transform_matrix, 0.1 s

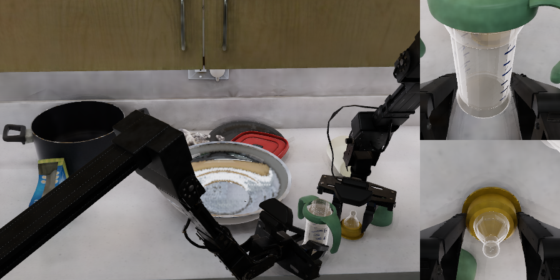R 468 -301 22, 0 -1 -100, 44 90 -1, 43. L 418 -212 23, 56 -79 -25, -82 -57 0, 46. Camera -293 24 670, 87 -3 -49, -3 -100 0
right matrix: -0.897 0.442 -0.002 0.468 0.442 0.897 -0.007 -0.301 -0.002 -0.007 -1.000 0.022; gripper: 0.043
left matrix: 0.139 -0.819 0.556 0.418 -0.202 -0.573 -0.794 -0.212 0.969 -0.002 -0.245 0.023; gripper: 0.046

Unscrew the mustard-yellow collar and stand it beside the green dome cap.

right matrix: -0.892 0.452 -0.010 0.465 0.452 0.892 -0.007 -0.304 0.006 -0.010 -1.000 0.018; gripper: 0.000
left matrix: 0.140 -0.819 0.557 0.418 -0.203 -0.574 -0.793 -0.212 0.969 -0.002 -0.247 0.023; gripper: 0.000
